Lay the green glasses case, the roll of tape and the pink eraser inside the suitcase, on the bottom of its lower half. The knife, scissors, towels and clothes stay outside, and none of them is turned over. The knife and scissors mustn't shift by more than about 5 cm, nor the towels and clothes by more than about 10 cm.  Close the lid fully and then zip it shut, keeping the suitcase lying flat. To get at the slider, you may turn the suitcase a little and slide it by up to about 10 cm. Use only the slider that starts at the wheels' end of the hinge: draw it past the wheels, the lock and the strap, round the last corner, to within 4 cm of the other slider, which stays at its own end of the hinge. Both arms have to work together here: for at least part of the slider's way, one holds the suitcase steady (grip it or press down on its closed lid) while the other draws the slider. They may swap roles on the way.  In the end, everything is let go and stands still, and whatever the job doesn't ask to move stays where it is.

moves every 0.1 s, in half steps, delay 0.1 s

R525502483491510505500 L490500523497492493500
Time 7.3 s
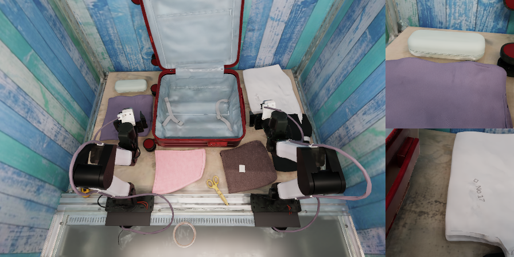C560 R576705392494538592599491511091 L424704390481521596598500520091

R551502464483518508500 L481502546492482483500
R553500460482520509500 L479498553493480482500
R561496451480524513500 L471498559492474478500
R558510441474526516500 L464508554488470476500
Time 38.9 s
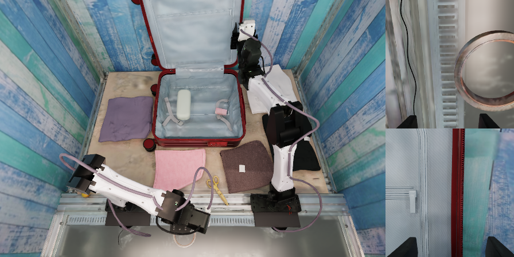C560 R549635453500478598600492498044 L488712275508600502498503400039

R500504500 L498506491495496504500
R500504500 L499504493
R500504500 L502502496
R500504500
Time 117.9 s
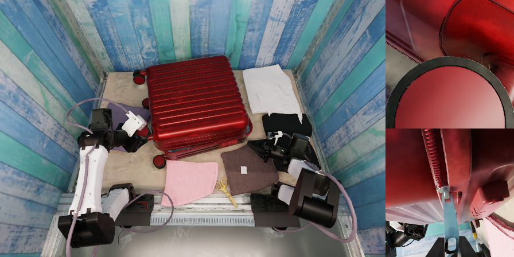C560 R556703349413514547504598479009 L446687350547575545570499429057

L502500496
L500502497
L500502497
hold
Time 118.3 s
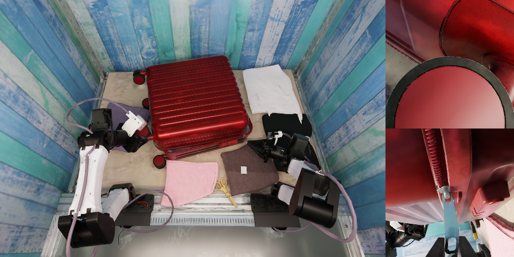C560 R556703349413514547504598479009 L446687350547575545570499429057

L500500497
L500500497
L500502497
hold
hold
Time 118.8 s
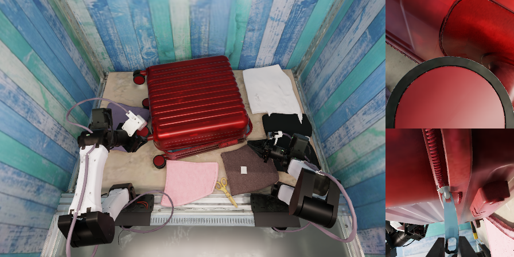C560 R556703349413513547504598479009 L446687350548576545570498428057

L500504497
hold
hold
hold
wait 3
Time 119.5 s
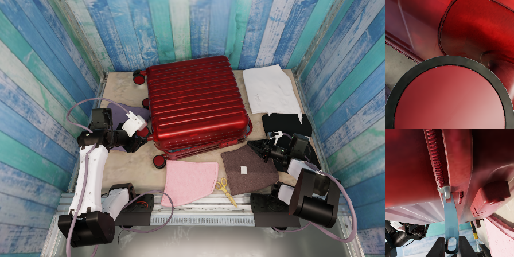C560 R556703349413513547504598479009 L446688350547576545569500427056

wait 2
R520498509502506496492
R542496517499512493492
R550494527492518486492
R546494535481522482492
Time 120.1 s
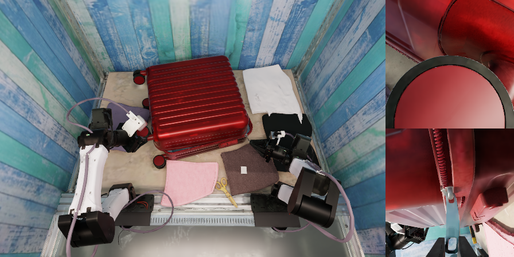C560 R559702350415514550504598480009 L446688350547576545569500427056

R537494540476522476492
R538492547472524469492
R540492555471526461492
R537494562471526457492
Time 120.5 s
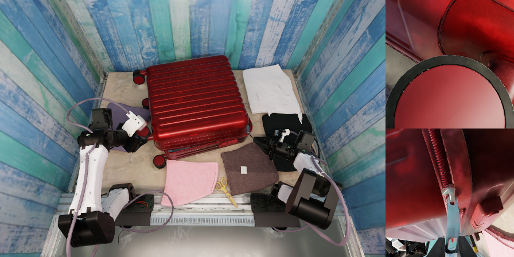C560 R563701353419524554507595469008 L446688350548576545569499427056

R532496572475520456492
R528498580481516457492
R525500588488504463492
R518504593495496471492
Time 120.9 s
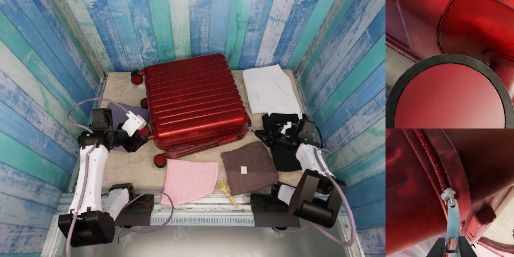C560 R564700361426541553518588457008 L446688351547576545570498429056

R513506592500488477492 L502498496
R505506589503482482492 L502498496
R494506582502478480492 L503498495
R485506577501476479492 L503498495
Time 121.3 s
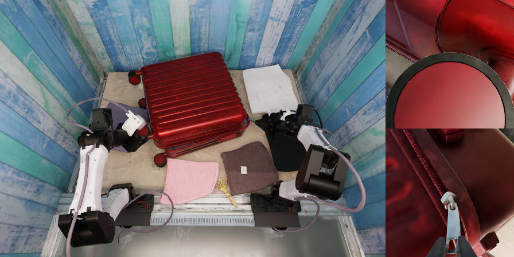C560 R567700374425546548525586456008 L446688351547576545571498430055

R482506571502488470492 L503498495
R484504569504500461492 L503498495
R485506571513510456492 L503498495
R486508581520516458492 L503498495
